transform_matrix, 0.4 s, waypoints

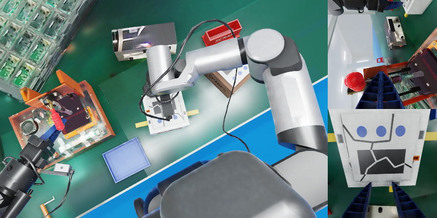R 376 -97 104, 0 0 -100, 27 96 0, 41. L 409 230 264, 49 -83 -27, -14 23 -96, 0. Camera 179 2 1071, 14 -8 -99, -49 -87 0
right matrix: -0.962 0.273 0.000 0.376 0.273 0.962 -0.001 -0.097 0.000 -0.001 -1.000 0.104; gripper: 0.041
left matrix: -0.859 -0.138 0.492 0.409 -0.511 0.230 -0.828 0.230 0.001 -0.963 -0.269 0.264; gripper: 0.000

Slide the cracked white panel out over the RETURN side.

right matrix: -0.963 0.269 -0.002 0.372 0.269 0.963 -0.003 -0.096 0.001 -0.003 -1.000 0.098; gripper: 0.042
left matrix: -0.862 -0.135 0.489 0.386 -0.508 0.226 -0.831 0.222 0.001 -0.965 -0.263 0.308
